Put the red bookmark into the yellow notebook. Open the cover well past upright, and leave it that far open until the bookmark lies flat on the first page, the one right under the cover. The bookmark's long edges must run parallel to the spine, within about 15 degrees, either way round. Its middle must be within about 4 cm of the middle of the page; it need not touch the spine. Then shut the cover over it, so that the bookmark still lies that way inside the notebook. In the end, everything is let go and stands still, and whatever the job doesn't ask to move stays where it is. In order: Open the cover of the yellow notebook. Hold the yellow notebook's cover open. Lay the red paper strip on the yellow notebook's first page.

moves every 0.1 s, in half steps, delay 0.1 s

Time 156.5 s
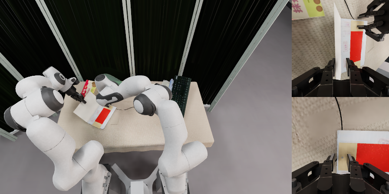C555 R428783426500600500462500407026e513666362 L384760416549584479578446468022e390644334

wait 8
R508476497
R518454495
R535434490
R545436489
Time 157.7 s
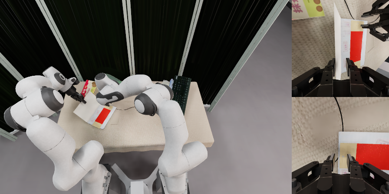C555 R430777426500600501462501407026e515662360 L384760416549584479578446468022e390644334

R541450489
R545456489
R551456488
R557456488
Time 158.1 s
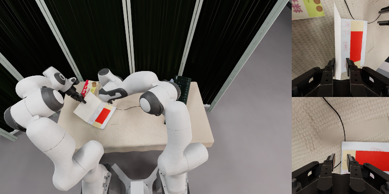C555 R440765425500600500462500407026e522651355 L384760416549584479578446468022e390643333

R559458490 L510494497502500506500
R557460488 L519490491505500512500
R561460488 L525486488505500514500
R561458488 L531486484507500519500
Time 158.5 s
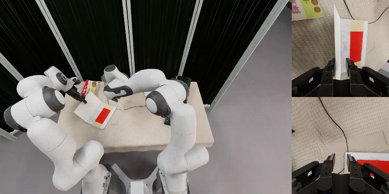C555 R450758424500600500462500408026e529644349 L387759416545587481581451467022e394640331

R559460490 L533488486509500521500
R559462488 L539488483510500525500
R561460488 L539490481508500525500
R561460488 L535494482508500523500
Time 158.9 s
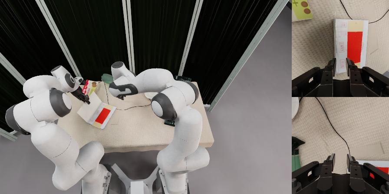C555 R464748423500600500462500408026e535636340 L395755413529595487588468464022e406632324

R561460488 L535498482508500523500
R559460488 L535500482510500525500
R561460488 L535502482510500525500
R559460488 L535504482508500523500
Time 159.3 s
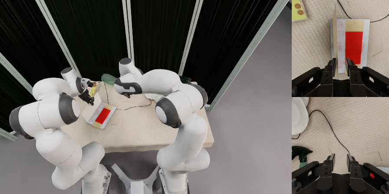C555 R477740422500600500462500407026e538630330 L403755409513599494591486462022e417627316

R561462488 L535506484508500523500
R561462488 L535508484510498525500
R561460488 L537510483510498525500
R559460488 L535514482508500525500
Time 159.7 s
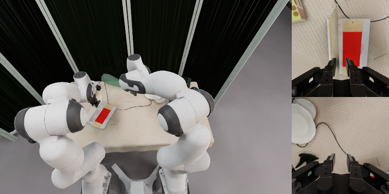C555 R489732420500600500462500407026e540627320 L411756406496600501592504462022e424626311

R559462490 L533516486508500525500
R561462490 L533518486510500525500
R561462490 L533522484510500525500
R559460488 L533522486510500525500
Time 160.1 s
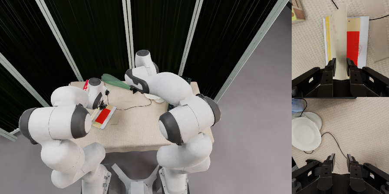C555 R502723419500600500462500407026e541625311 L418760402479598508590522462022e428625309

R559462488 L531524490510500523500
R559462488 L531530490510500523500
R559462490 L529536490510498523500
R559462490 L531536492510498523500
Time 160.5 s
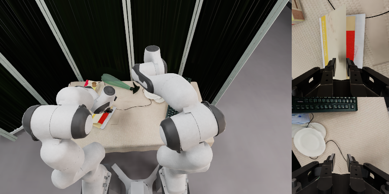C555 R514715418500600500462500407026e542624304 L425766399463592514585539465022e428626313

R559462490 L528542496510500523500
R559460490 L528548494511500521500
R557460490 L531556492511500521500
R533478492 L522546500505500512500
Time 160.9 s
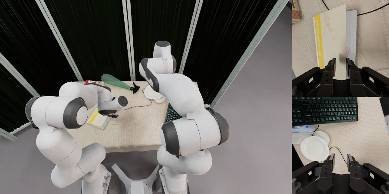C555 R526707417500600500462500407026e542624300 L431775396450584519578554467022e422630324

R508496495 L514536503
R492506495 L506520504e496512522
R496502498 L508512501e505506510
L524502498
